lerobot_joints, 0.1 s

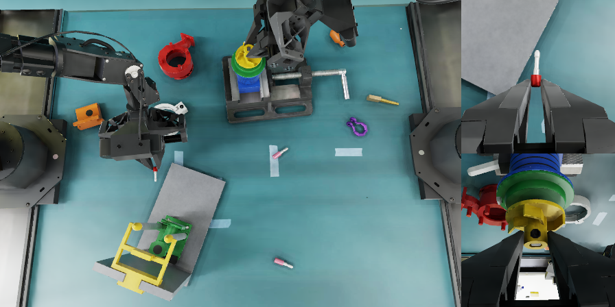R joints -29 7 12 24 48 134, 174 -30 162, -4 51 -86, -100 -7 0, 18. L joints 18 7 36 -35 63 121, -19 166 62, -55 0 -83, -10 99 7, 7. Camera -142 2 673, 23 2 -97, -1 -100 -2
{"right_j1.pos": -29.3, "right_j2.pos": 7.1, "right_j3.pos": 12.0, "right_j4.pos": 23.7, "right_j5.pos": 48.5, "right_j6.pos": 133.6, "right_grip.pos": 24, "left_j1.pos": 18.0, "left_j2.pos": 6.6, "left_j3.pos": 35.8, "left_j4.pos": -35.3, "left_j5.pos": 63.4, "left_j6.pos": 120.6, "left_grip.pos": 10}

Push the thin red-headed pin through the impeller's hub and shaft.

{"right_j1.pos": -29.3, "right_j2.pos": 7.9, "right_j3.pos": 11.9, "right_j4.pos": 23.3, "right_j5.pos": 49.1, "right_j6.pos": 133.8, "right_grip.pos": 7, "left_j1.pos": 23.9, "left_j2.pos": 4.8, "left_j3.pos": 33.6, "left_j4.pos": -38.5, "left_j5.pos": 63.7, "left_j6.pos": 114.3, "left_grip.pos": 0}
